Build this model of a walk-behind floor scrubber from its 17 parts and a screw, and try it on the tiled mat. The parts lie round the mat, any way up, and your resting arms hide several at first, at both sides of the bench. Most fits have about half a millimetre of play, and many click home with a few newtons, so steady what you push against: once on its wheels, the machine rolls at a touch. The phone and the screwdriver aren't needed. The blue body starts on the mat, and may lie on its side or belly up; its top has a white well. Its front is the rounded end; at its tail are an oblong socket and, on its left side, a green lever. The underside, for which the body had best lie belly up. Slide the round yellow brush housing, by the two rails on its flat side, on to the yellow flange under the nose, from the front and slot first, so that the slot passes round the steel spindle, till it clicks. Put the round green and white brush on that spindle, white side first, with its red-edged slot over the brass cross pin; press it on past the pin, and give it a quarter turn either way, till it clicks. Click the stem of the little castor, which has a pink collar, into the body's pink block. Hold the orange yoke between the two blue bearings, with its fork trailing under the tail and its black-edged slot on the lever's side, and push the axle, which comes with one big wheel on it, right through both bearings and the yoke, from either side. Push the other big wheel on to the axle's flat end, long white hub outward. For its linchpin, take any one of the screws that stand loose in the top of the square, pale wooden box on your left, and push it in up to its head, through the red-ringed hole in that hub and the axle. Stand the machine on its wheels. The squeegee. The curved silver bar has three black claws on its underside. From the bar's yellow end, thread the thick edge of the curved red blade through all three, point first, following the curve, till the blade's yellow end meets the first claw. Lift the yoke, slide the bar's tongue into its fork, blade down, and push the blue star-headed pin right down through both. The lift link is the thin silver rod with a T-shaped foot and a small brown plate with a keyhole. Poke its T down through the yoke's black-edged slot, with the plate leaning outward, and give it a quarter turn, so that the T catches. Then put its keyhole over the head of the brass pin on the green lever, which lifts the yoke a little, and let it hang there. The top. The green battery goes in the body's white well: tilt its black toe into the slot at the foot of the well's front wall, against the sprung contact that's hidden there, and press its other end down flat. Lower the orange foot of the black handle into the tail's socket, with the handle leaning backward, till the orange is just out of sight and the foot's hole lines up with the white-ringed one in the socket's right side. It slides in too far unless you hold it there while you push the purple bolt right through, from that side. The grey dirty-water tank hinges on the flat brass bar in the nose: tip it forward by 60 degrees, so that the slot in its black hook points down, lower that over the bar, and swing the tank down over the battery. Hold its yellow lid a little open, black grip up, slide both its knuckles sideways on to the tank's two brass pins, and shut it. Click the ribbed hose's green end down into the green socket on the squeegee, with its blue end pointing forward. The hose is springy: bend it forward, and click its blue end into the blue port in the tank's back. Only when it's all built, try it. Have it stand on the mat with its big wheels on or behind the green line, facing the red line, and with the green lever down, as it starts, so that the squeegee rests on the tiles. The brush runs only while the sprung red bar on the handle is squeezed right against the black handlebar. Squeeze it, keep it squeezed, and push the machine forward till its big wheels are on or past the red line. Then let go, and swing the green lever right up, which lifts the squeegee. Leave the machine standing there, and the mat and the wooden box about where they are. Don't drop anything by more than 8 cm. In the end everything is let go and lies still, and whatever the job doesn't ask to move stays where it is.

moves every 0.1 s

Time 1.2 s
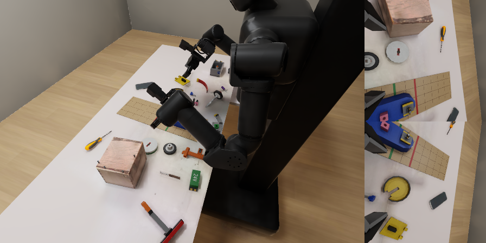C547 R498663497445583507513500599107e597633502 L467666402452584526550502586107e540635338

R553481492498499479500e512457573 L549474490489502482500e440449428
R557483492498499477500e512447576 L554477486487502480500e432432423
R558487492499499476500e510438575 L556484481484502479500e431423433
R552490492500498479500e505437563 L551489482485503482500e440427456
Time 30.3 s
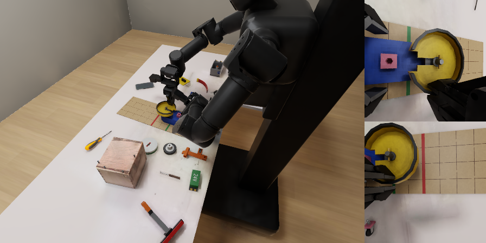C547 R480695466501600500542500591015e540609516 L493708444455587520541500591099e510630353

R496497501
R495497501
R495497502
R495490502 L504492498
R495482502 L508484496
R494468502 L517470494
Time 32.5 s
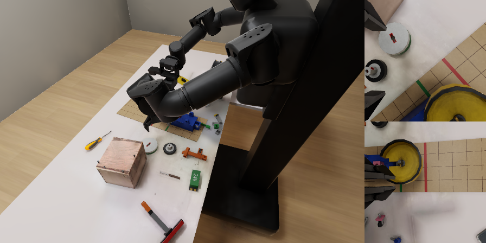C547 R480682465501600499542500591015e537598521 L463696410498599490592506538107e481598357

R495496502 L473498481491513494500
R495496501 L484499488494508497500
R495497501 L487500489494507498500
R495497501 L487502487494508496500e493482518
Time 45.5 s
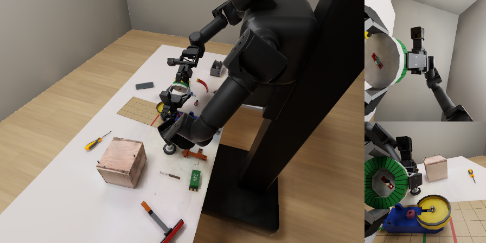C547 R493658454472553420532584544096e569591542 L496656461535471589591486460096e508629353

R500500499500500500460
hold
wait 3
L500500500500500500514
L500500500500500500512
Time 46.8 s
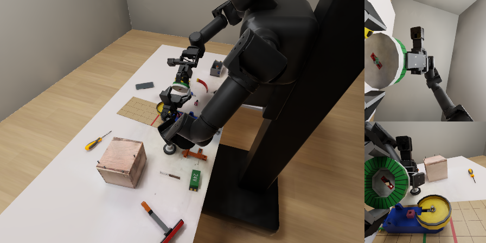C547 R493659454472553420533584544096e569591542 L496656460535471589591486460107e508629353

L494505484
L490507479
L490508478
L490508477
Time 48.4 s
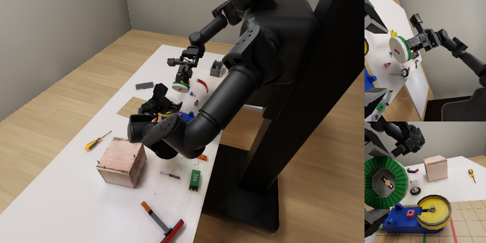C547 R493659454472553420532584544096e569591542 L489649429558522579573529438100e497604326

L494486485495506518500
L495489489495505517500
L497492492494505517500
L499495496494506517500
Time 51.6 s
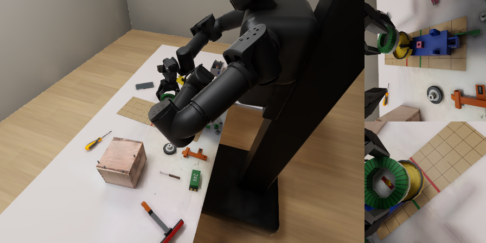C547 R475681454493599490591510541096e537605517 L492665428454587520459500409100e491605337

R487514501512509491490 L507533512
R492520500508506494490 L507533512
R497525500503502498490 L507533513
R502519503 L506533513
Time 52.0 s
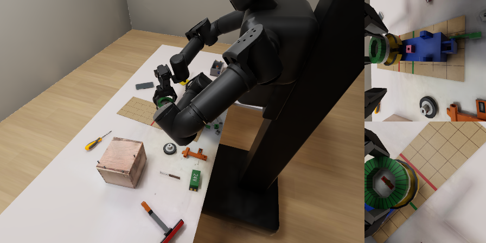C547 R472688453499600499594501535096e531606507 L494679434454587520459500409100e493612343

R503508501 L506533513
R501501500 L506530511
L506526509
L504521507
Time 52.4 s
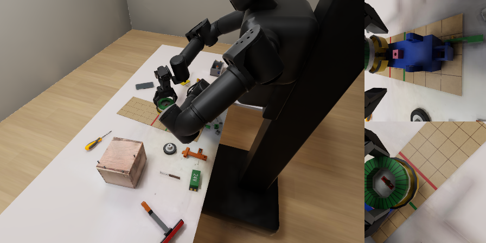C547 R472689453500600499594501535096e531607507 L496690438455587520459500409100e496617349

L503512504
L502509503
L502510505
L502510504
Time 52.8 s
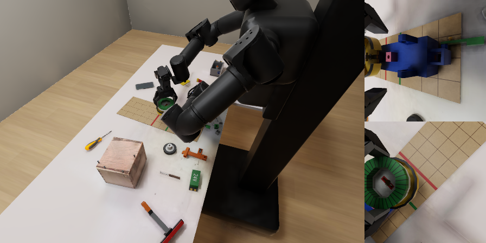C547 R472689453500600499594501535096e531607507 L497694440455587520459499409100e497619352

L502508503
Re497496500 L501507503
Re497496500 L502507503
R498499501 L502507503e506506501
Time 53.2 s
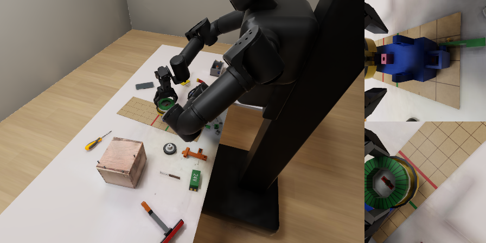C547 R473689454500600499594500535096e531606507 L497697441455587520459499409100e498621353

L502507503
L501504502
hold
hold
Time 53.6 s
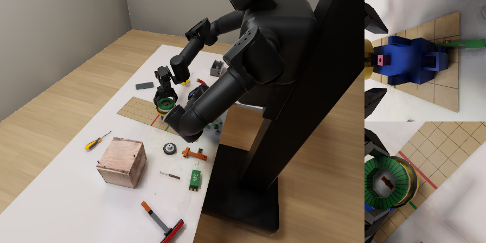C547 R472689454500600499594500535096e531606507 L498698442455587520459499409100e499622354

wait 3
L496508502
L492514504501501500500
L491514503
L495508501
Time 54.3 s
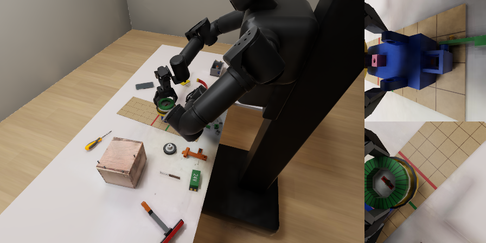C547 R472689454500600499594500535096e531606507 L495703443455587521458500409100e499622355

L498507501
L497508502
L497508501
L498505500
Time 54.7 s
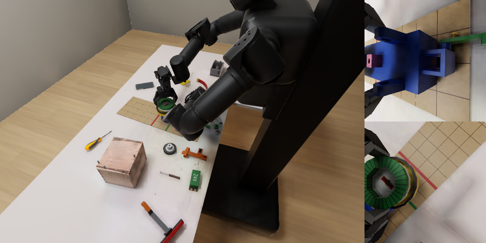C547 R472689454500600499594500535096e531606507 L494705444455587521458500409100e500623357

L498505500
L498507501
L498507501
L498506500
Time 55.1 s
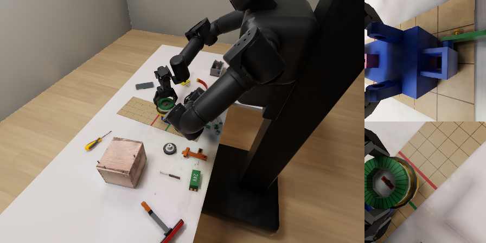C547 R472689454500600499594500535096e531606507 L492708445455587521458500409100e500623357

L499503500
hold
L501501499499500500460
L501501499499500500460
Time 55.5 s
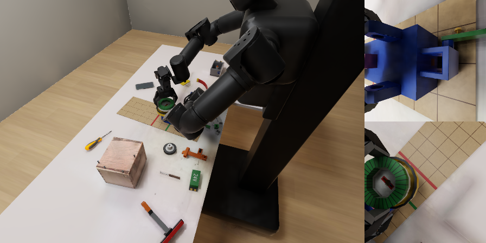C547 R472689454500600499594500535096e531606507 L492708445455587521458500409085e500623358

L501500499500500500460
L501500499500500500460
L501500499500500500460
L500500499500500500460
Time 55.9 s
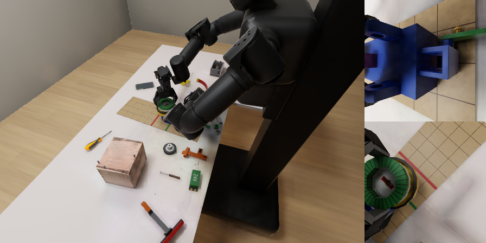C547 R472689454500600499594500535096e531606507 L492708445455587521458500409080e500623358

L500500499
L501500499
L501500500
L500500500
hold
R501501501
R501502501
R501503501
R501504501
R501505501
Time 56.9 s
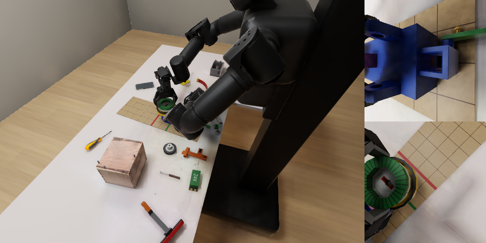C547 R472690454500600499594501535096e531606507 L492708445455587521458500409080e500623358

R501505500
R501504500
R501504500
R501504500
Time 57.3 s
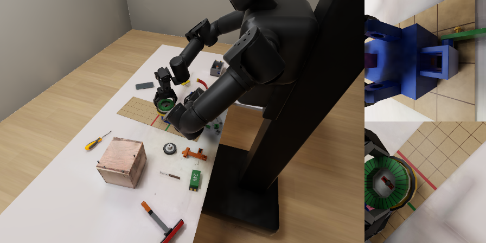C547 R472691454500600499594501535096e531607507 L492708445455587521458500409080e500623358

R502505499
R501505500
R500503500
hold
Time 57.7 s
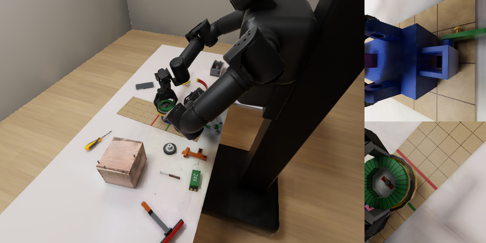C547 R472693454500600499594500535096e531607506 L492708445455587521458500409080e500623358

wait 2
R500502500
R500503500
R500504500
R500504500
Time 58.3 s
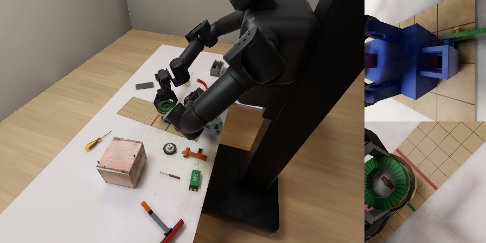C547 R472694454500600499594500535096e531608506 L492708445455587521458500409080e500623358

R500504500
R500505500
R500503500
hold
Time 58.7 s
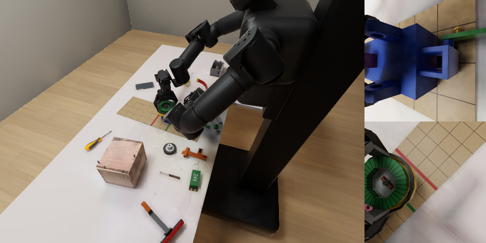C547 R472694454500600499594500535096e531608505 L492708445454587521458500409080e500623358

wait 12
R500501500
R500501500500497500490
R500502500500494500490
R500502500500493500490
R500501500500493501490
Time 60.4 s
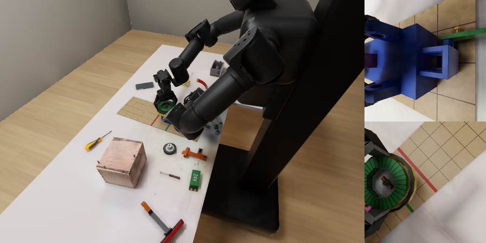C547 R472694454501600499591500542096e531607506 L492708445454587521458500409080e500623358

R500501500500493501490
R500501500500493500490
R500501500500490500490
R500501500500487501490
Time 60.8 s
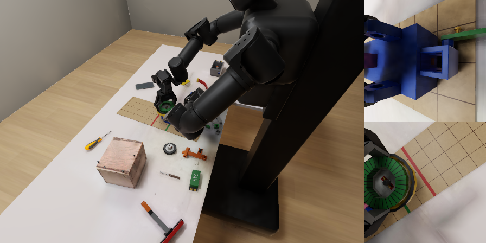C547 R472694454501600499584500554096e530605507 L492708445454587521458500409080e500623358

R500501500500485501490
R500501500500485500490
R500501500500486500490
R500501500500486501490e500498501
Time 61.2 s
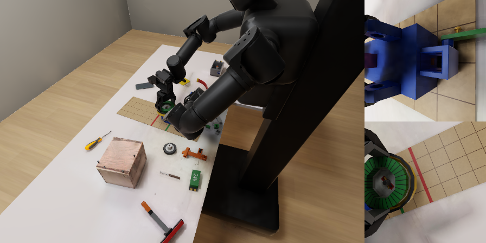C547 R472694454501600499570500571096e529602508 L492708445454587521458500409080e500623358

R500501500500486501490e499499500
R500501500500487500490
R500501500500487500490
R500501500500486500490
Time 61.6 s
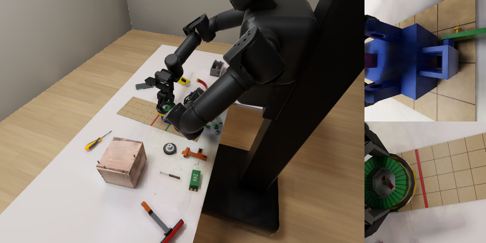C547 R472694454501600499555500584096e527601508 L492708445454587521458500409080e500623358

R500501500500486500490
R500501500500486500490
R500501500500486500490
R500501500500486500490
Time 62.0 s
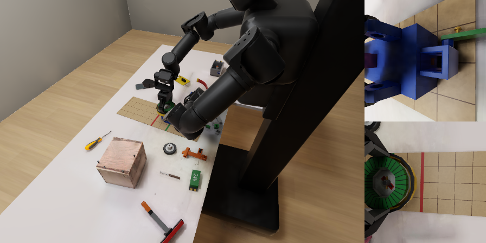C547 R472694454501600499536501593096e525598506 L492708445454587521458500409080e500623358

R500501500501486501490e497500495
R500501500501486501490e498501495
R501501500500487500490
R500501500500486500490
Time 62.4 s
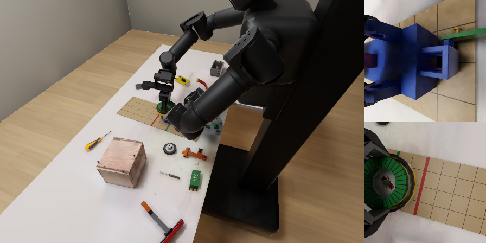C547 R472694454500600499516500599096e523597504 L492708445454587521458500409080e500623358

R500501500500486500490
R500501500500486500490
R500501500500486500490
R500501500501486500490
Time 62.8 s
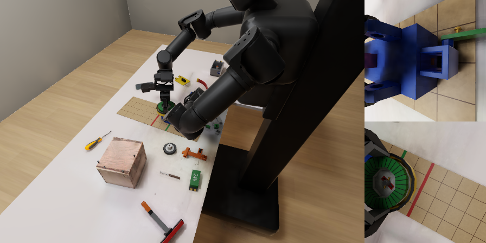C547 R472694454500600499494501600096e521595501 L492708445454587521458500409080e500623358

R500501500501486500490e497500492
R500501500500486500490e497501493
R500501500500490500490
R500501500500493500490
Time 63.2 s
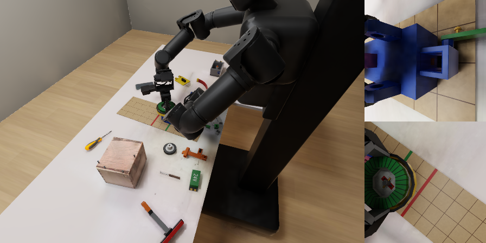C547 R473694454501600500477501597096e519594498 L492708445454587521458500409080e500623358

R500501500500493500490
R500501500500493500490
R500501500500493500490
R500501500501493500490
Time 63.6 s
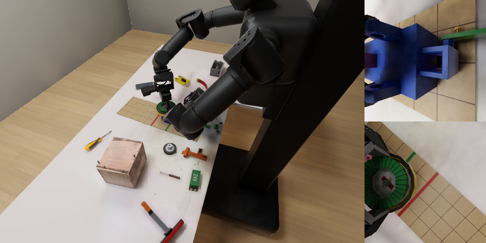C547 R473694454501600499467501594096e518592497 L492708445454587521458500409080e500623358

R500501500501496501490e501504499
Re503505501
hold
hold
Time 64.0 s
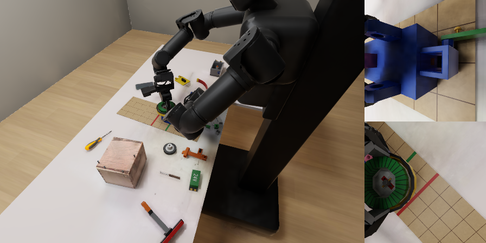C547 R472694454500600500465500594096e518593497 L492708445454587521458500409080e500623358

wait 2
R500500500
R500500500500500500514
R500500500500500500510
R500500500500500500509
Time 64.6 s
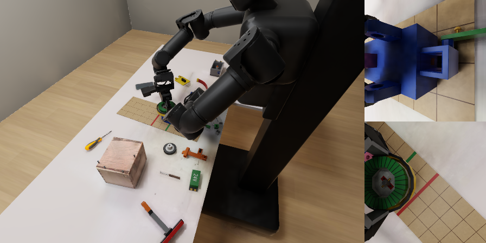C547 R472694454500600500465500594104e518593497 L493708445455587521458500409080e500623358

hold
hold
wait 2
R500493500
R500485500
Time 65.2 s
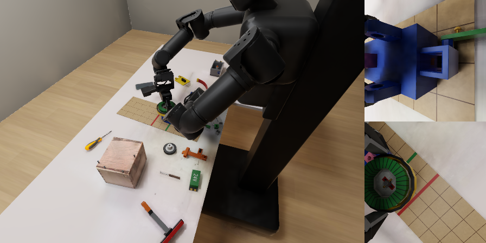C547 R473693453501600500465500594105e518592498 L493708445455587521458500409080e500623358

R499471501
R498461501
R503474506498508499460e509499522
R511492511496515497460e517511526
